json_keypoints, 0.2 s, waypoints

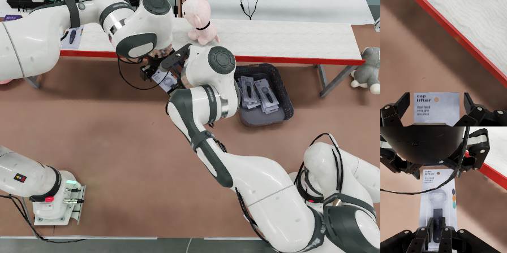R 305 9 336, 35 32 -88, 68 -74 0, 17. L 385 84 315, 13 9 -99, 68 -73 2, 89. Camera -165 -25 1075, 40 -2 -92, 0 -100 2
{"right": {"points": [263.1, -30.5, 441.2, 292.6, 22.2, 335.8, 317.9, -5.2, 335.8]}, "left": {"points": [369.4, 72.4, 433.1, 422.2, 43.8, 315.9, 348.4, 123.5, 313.6]}}

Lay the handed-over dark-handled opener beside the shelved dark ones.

{"right": {"points": [262.1, -30.8, 440.8, 297.9, 15.6, 335.6, 311.4, 0.9, 335.6]}, "left": {"points": [369.4, 72.2, 433.0, 423.1, 44.1, 315.9, 348.7, 123.7, 313.4]}}
